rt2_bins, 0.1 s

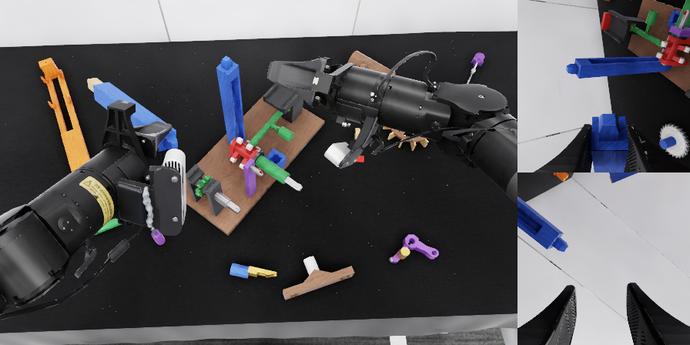R 356 -42 287, 49 86 -16, -48 42 77, 34. L 281 114 267, 79 -33 -51, -49 13 -86, 23. Camera 2 -3 704, 47 0 -88, -4 -100 -2

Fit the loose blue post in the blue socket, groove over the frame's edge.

0 128 128 128 128 128 128 168 129 124 128 139 122 121 255
